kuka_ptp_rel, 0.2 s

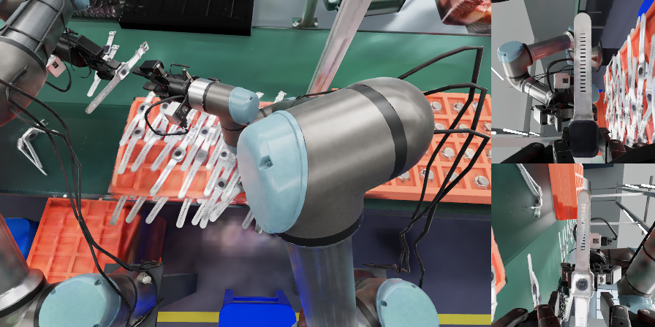R joints 114 -51 105 -221 -50 82, 528 271 235, 42 89 -17, 7 16 98, 50. L joints 102 -41 55 -21 -143 85, 557 343 231, -41 -91 -7, 2 6 -100, 35. Camera 72 -6 755, 39 1 -92, 2 -100 0

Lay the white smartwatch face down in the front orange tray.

R: PTP_REL {A1 0.13, A2 0.77, A3 -0.73, A4 -1.21, A5 -0.01, A6 0.87}
R: GRIP(50.3)
L: PTP_REL {A1 0.12, A2 0.36, A3 -0.12, A4 1.57, A5 0.16, A6 1.28}
L: GRIP(0.0)
